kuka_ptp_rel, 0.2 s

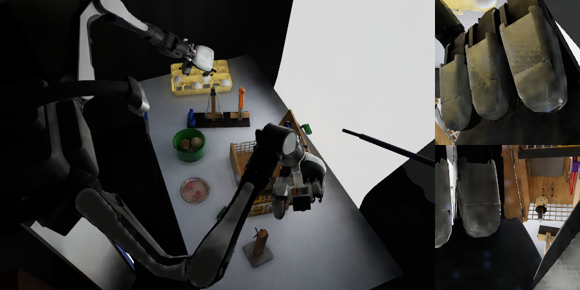R joints 25 -62 69 -22 -87 -79, 427 -314 283, -49 -31 -81, -81 -17 56, 89, tips 28 131 69, 32 14 79, 22 72 5, 35 72 -11, 51 70 -24. L joints 62 -40 76 16 -22 44, 434 464 102, -23 -12 -97, 94 -28 -19, 55, tips 34 -113 75, 37 -32 76, 19 -71 12, 34 -70 -2, 41 -78 -26. Camera 122 -570 1023, 22 56 -80, 93 -37 0

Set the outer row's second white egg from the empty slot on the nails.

R: GRIP(94.3)
L: PTP_REL {A1 1.26, A2 -0.79, A3 0.52, A4 -1.92, A5 -0.88, A6 1.34}
L: GRIP(61.5)
